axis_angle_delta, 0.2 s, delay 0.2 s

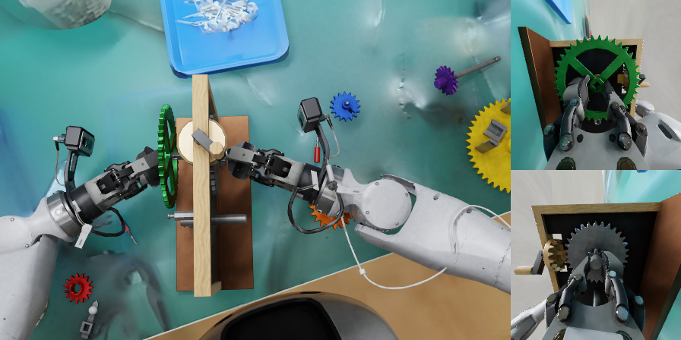R 410 -13 125, 62 78 -1, 0 -1 -100, 20. L 438 106 124, 26 -97 1, 0 1 100, 24. Camera 233 5 946, 17 -5 -98, -30 -96 0

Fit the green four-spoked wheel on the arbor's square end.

right position: 0.0 0.0 0.0; gripper: 1.6
left position: -0.4 -1.4 0.0; rotation: 0.26 -0.43 0.86 0.1; gripper: 0.0
